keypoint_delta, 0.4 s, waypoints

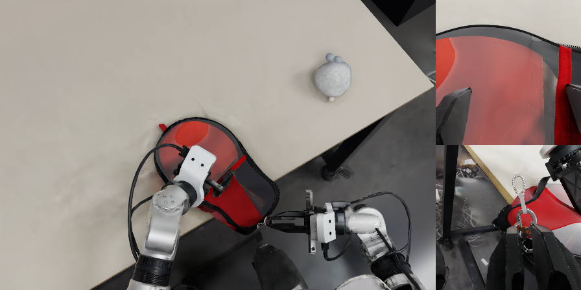R 104 799 133, -99 15 2, -3 -30 95, 7. L -2 809 254, 49 56 67, 83 -6 -56, 68. Camera 844, 0 94 34, 100 0 0

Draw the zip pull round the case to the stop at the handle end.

R452494470506522501502519483 L495508497499510494489513495
